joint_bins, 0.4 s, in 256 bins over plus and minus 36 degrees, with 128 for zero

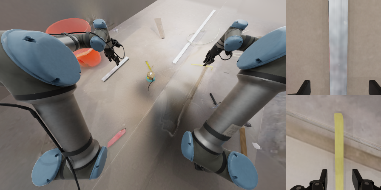R joints 65 -47 71 -114 -89 78, 737 -578 67, 0 0 -100, -98 22 0, 42. L joints -88 -130 -76 -65 92 36, 725 282 73, 0 0 -100, -56 -83 0, 87. Camera 122 1 650, 43 1 -90, 1 -100 -1

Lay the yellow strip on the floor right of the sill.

128 130 129 125 128 128 122 128 128 128 128 128 128 254
